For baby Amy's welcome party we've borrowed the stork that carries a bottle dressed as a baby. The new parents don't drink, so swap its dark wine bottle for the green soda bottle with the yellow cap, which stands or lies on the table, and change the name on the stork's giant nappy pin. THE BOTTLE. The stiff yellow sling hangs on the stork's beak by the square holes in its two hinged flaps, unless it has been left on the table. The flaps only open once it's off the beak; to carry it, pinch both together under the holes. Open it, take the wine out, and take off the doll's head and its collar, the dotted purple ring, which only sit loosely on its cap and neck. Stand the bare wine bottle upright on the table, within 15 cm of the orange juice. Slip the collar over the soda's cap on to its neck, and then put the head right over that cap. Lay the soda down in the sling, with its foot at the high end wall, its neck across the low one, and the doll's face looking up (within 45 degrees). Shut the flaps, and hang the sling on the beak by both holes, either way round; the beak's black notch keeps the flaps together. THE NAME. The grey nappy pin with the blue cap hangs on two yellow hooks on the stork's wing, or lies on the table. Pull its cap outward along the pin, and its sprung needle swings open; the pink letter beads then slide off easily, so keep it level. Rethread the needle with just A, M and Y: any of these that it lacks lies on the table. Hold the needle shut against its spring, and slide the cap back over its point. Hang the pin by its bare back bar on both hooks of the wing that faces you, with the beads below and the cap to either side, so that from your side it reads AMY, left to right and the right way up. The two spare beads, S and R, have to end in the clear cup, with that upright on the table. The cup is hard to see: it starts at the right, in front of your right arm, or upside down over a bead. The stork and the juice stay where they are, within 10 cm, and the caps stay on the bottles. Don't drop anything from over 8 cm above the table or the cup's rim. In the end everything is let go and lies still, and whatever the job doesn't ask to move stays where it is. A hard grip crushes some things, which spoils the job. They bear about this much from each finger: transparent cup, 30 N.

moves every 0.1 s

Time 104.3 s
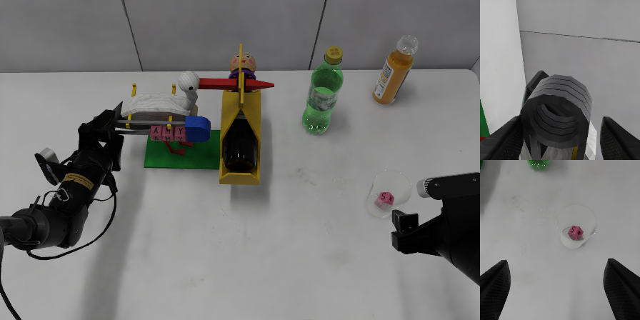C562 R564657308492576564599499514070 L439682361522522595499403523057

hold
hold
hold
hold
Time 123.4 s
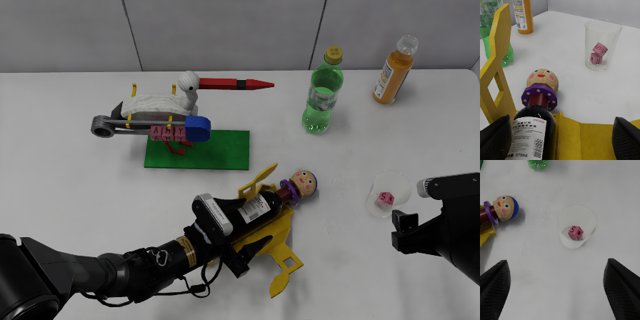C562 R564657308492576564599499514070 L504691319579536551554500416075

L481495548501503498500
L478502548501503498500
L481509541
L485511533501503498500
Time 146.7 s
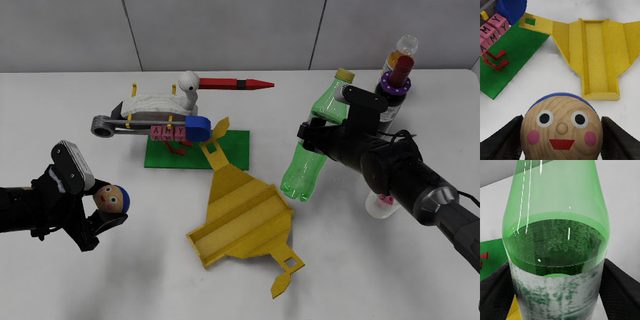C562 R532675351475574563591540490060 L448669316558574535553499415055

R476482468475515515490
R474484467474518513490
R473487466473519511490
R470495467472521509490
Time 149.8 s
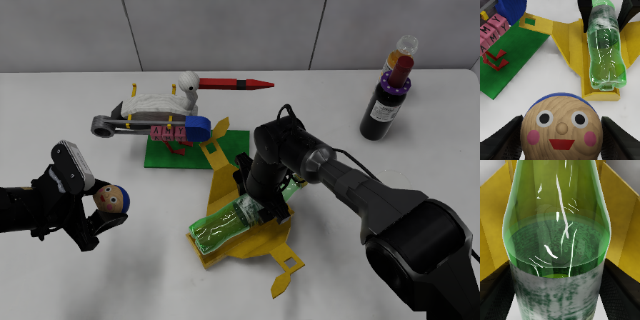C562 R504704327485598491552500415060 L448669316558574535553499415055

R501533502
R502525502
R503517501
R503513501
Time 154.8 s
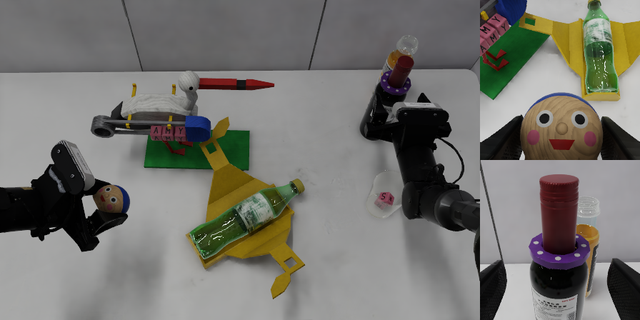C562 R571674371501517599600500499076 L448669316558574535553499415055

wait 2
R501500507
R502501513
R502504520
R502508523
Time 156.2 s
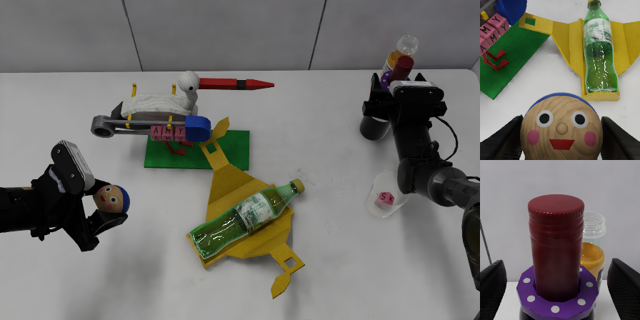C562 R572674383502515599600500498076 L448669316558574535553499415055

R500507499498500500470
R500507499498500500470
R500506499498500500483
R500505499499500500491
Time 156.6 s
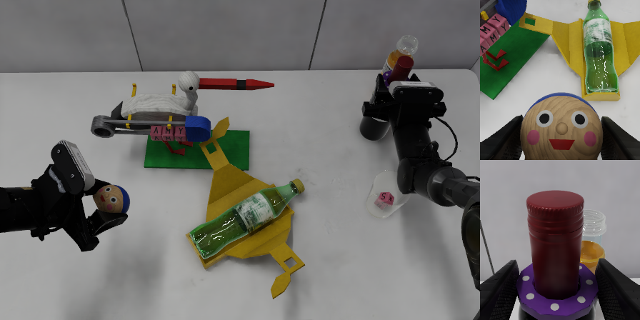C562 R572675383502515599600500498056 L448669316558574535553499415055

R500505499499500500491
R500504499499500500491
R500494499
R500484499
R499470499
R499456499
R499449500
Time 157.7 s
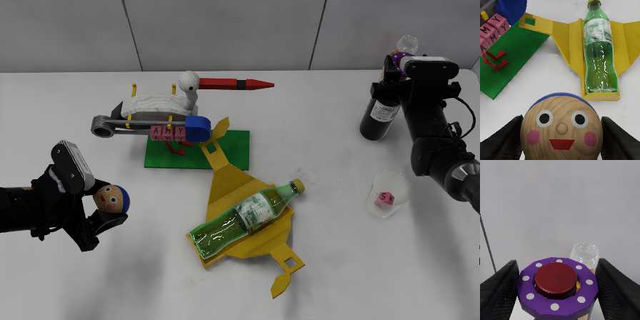C562 R572660382501520598600499499056 L448669316558574535553499415055

R486462492498495489490
R479467486492490481490
R473473483488486475490
R471489481485483472490
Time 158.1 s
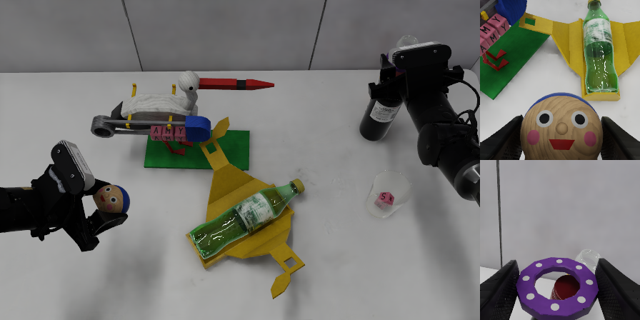C562 R568654379496530595598481509056 L448669316558574535553499415055

R471502480483481472490
R472511480483479474490
R473515480483477474490
R473518480484474475490
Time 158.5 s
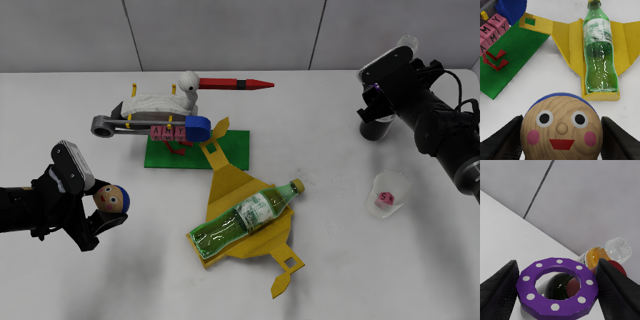C562 R558661372487556582579456543056 L448669316558574535553499415055

R473521480484474478490
R474527481483473479490
R474533482482472480490
R475537482482470482490
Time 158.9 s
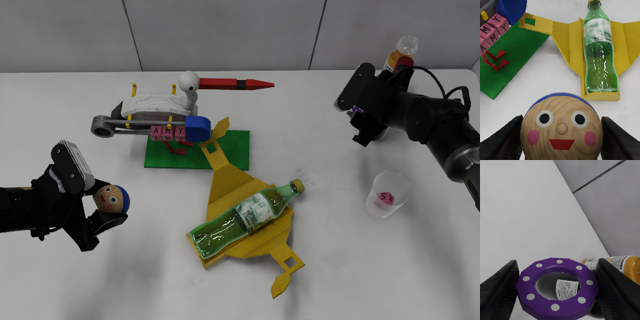C562 R551671366480576562548452573056 L448669316558574535553499415055

R476538481483469483490
R476539480483468485490
R476539480483468486490
R476540479483467488490
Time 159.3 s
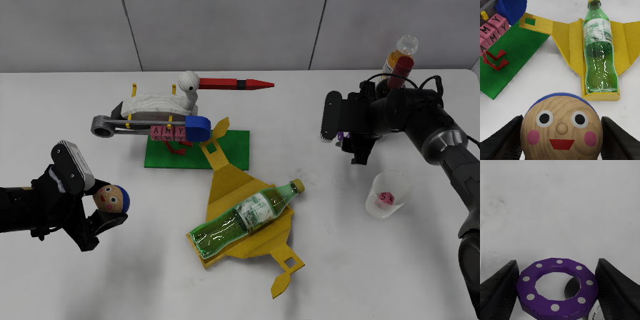C562 R545686360477590536510465593056 L448669316558574535553499415055

R477540478483466489490
R477541477483465490490
R478541477483465491490
R479541476484465491490
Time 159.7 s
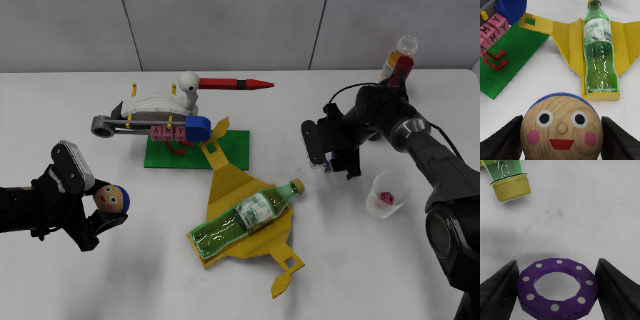C562 R538701353479597509470485594056 L448669316558574535553499415055

R480541475484465492490
R483529481489476494490
R486517486494487497490
R489506493498495499490
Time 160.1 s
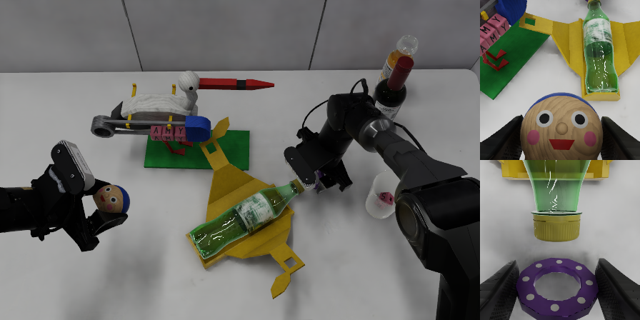C562 R533712347485598491447499585056 L448669316558574535553499415055

R491501496
R494499498
R496498499
R497498499
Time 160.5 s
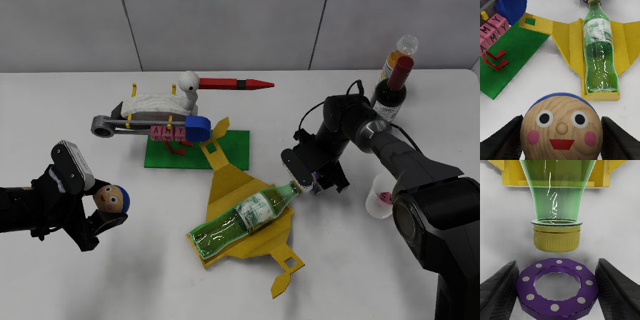C562 R532712346485598491446500584056 L448669316558574535553499415055

R497498499
R497498499
R497498499
R498499500
hold
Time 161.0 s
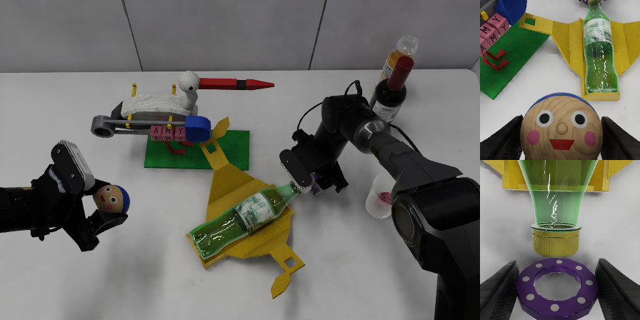C562 R531712346485598491446500584056 L448669316558574535553499415055

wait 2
R497500498
R495501495500500501490
R493501493499500502490
R492501493
R493499495
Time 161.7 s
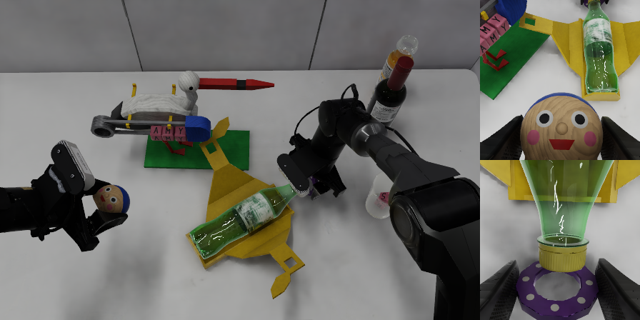C562 R530713344485598489445501583056 L448669316558574535553499415055

R495498498
R493498498
R491497497
R489497496
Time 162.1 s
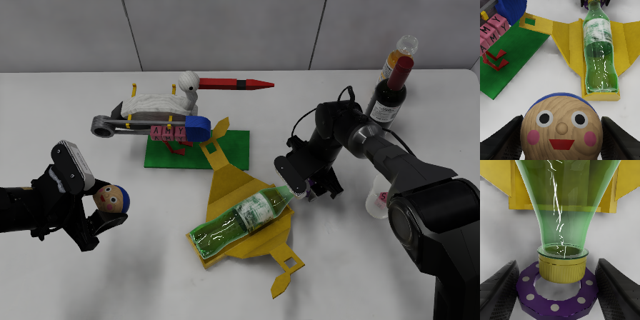C562 R528714343485598489445501583056 L448669316558574535553499415055

R488497495
R492498497
R495498498
R497495499
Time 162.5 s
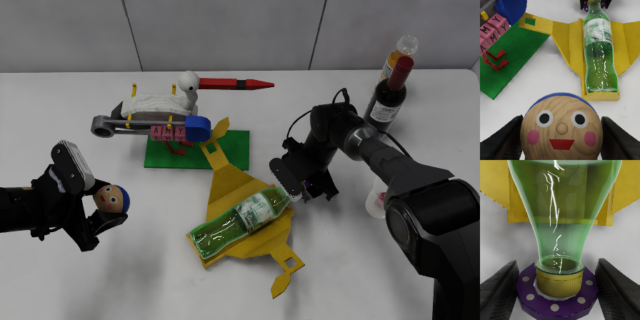C562 R527713342485598490445500583056 L448669316558574535553499415055

R497492499
R497490499
R497489499
R497491498
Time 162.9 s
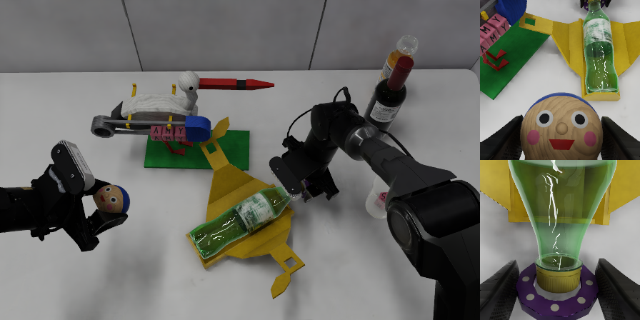C562 R527712342485598490445500584056 L448669316558574535553499415055

R497492499
R496493499501500499490
R496493499503500496490
R495493499505500494490
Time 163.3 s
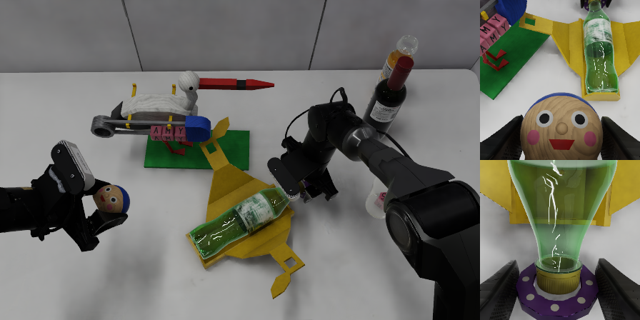C562 R526712342488599491445501584056 L448669316558574535553499415055

R495493499506500493490
R494496499508500491490
R494498499509501490490
R494500499509501489490
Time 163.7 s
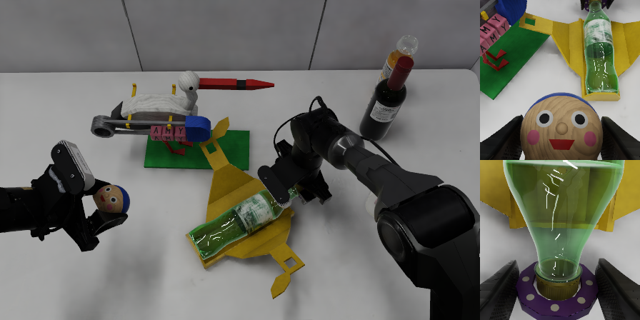C562 R525712341499600498445501584056 L448669316558574535553499415055

R494500500510501488490
R497500501507500492490
R500499502504500496490
R498499500
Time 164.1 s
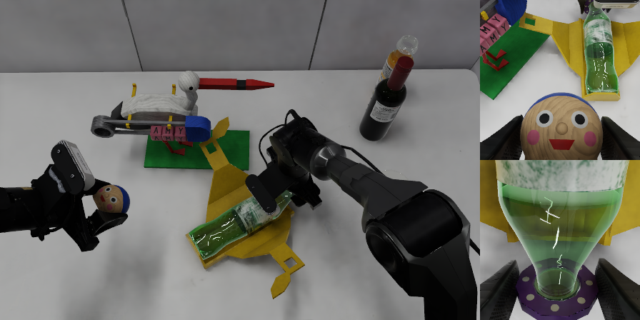C562 R523712340508600504445501583056 L448669316558574535553499415055

R495499498
R493499497
R491499495
R491499495
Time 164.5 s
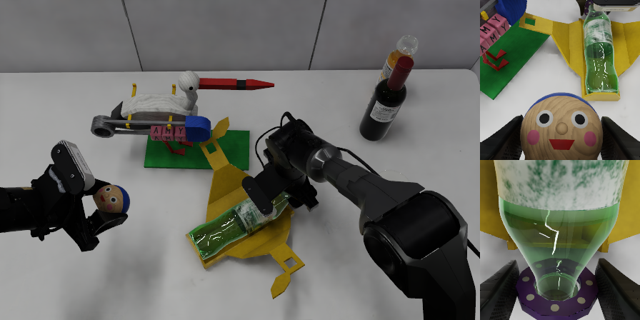C562 R521712339508600504445501583056 L448669316558574535553499415055

R493499496
R496499497
R497500498
R498499499
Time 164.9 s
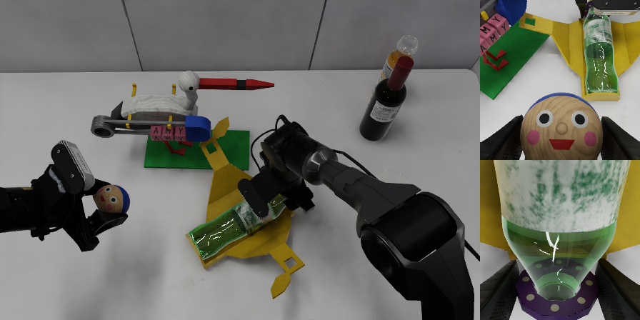C562 R520712338508600505445501584056 L448669316558574535553499415055

hold
hold
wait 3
R499499500501500500517
R500499500501500500517
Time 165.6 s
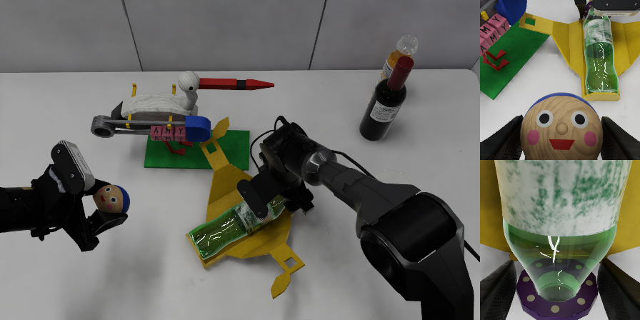C562 R519712338509600505445501584065 L448669316558574535553499415055

R500499501501500500511
hold
hold
hold
R500492500 L512498508
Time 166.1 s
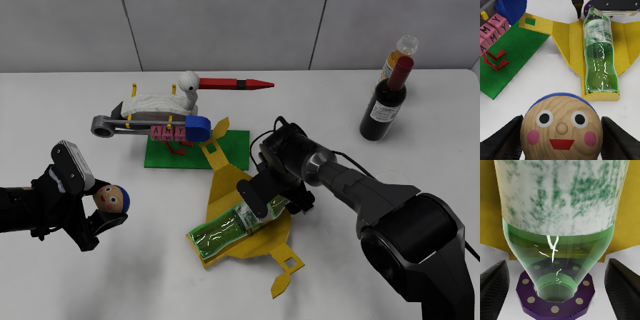C562 R519712338509599506445500583071 L449669316558574535552499415055

R499483499 L524497516
R504470495 L544495530499500501490
R509461491501499500500 L557495540499499503490
R526465478509496501500 L565502542499499504490
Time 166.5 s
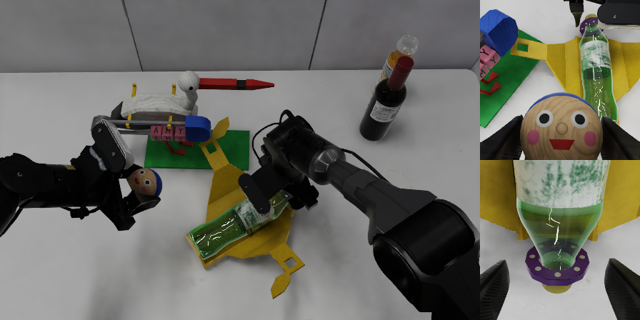C562 R520704338508599508445497584071 L461668323558575533551498414055

R542476466516493501500 L567508539499498504490
R540493460524487507491 L567517535499498504490
R529502464531483513491 L567522532499498504490
R513506468531479520475 L567526530499499503490
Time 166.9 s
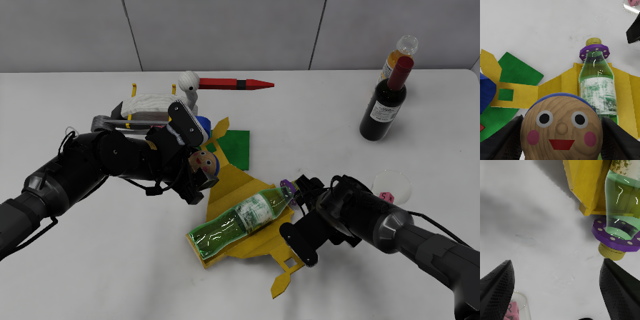C562 R534699322497594534434472570058 L486675335553579530551498414055

R503507470528477525479 L569527529500499503490
R496503476521476525470 L570527529500499503490
R492500481513481520479 L548516520
R487499476508478522490 L547516520501499502490
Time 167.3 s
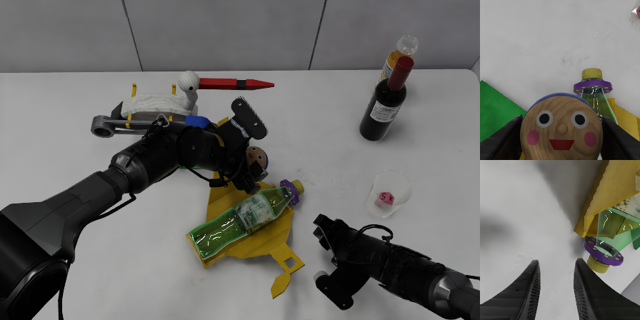C562 R535701313464580549431442544024 L506685342550582528552497415055

R486497466505473526481 L554518523501499503490
R485495456504467530482 L566522526500500503490
R485494455502468528488 L561523520499500504490
R487493458501471524500 L551520515499500503490
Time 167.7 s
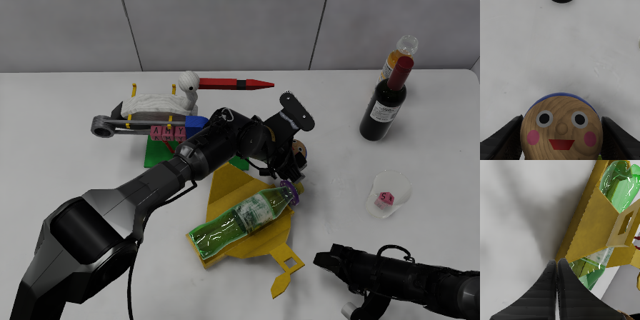C562 R531700300429561534442421520000 L525693350547584527552498415055

R492494469500480518500 L535512511
R495495477499487513500 L524506508500500502490
R497498486498493508500 L517512502
R498499493498497504500 L515520496
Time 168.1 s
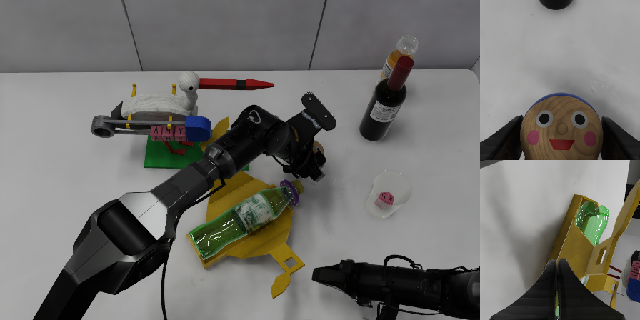C562 R529698294417551523451414511000 L533699352545585526553498415055

R499501497498499502500 L517535489500500502490
R500501498 L520546486501500502490
L512538487
L504525490
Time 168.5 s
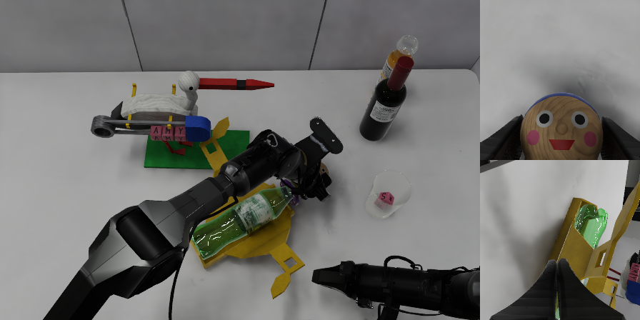C562 R529698293417550522451414511000 L536711348543587524553498415055

L500509496
L500499501
L501495502
L502495502
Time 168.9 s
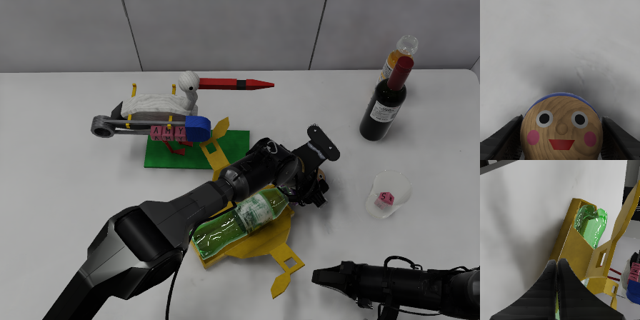C562 R529698293416550522452413512000 L536715346543587525553498415055

L502495502
L502495502
L502495502
L502495502
L502495501
L502495501
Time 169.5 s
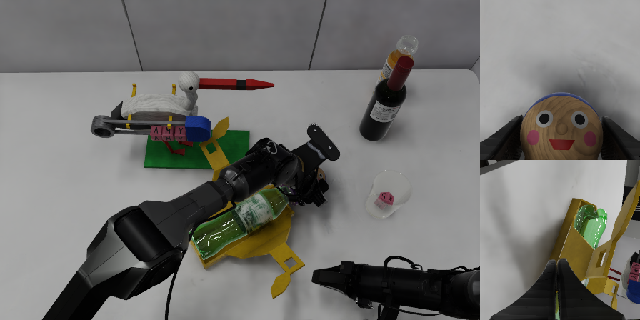C562 R529698293416550522452413513000 L536714347543587526553499415055

L502496500
L502498499
hold
hold
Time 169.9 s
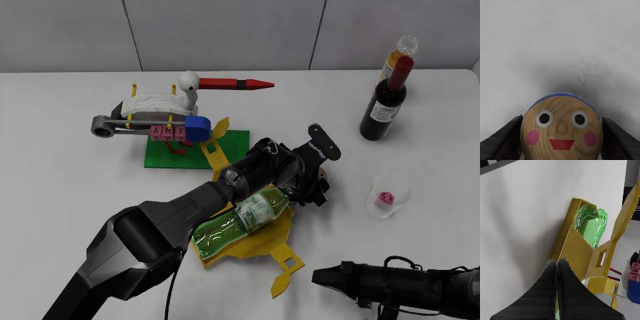C562 R529698293416550522452413513000 L536714347543586526553499415055

hold
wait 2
L499502500496499497490
L499504499492498493490
L498506498489497491490
